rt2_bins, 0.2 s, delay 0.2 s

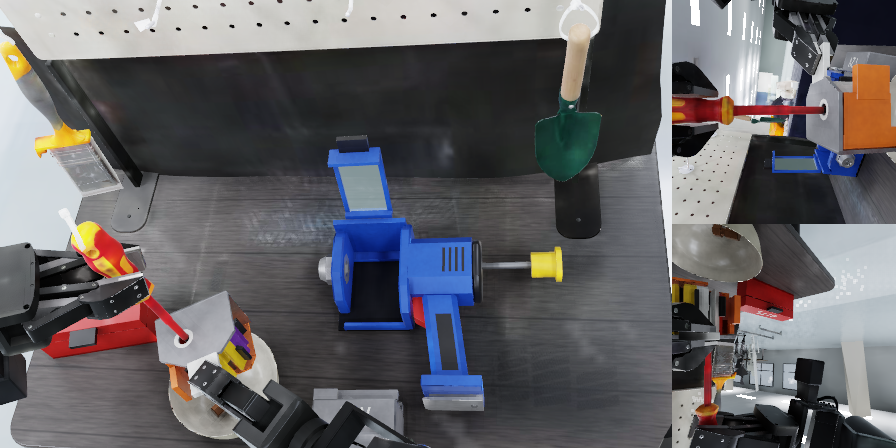R 387 88 159, 48 86 -17, 9 15 99, 7. L 445 142 269, 36 -91 -18, 91 39 -15, 24. Camera 154 -200 856, 49 23 -84, 12 -97 -19

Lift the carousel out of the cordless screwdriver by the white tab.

0 128 128 128 128 128 128 255 127 128 125 128 128 128 255
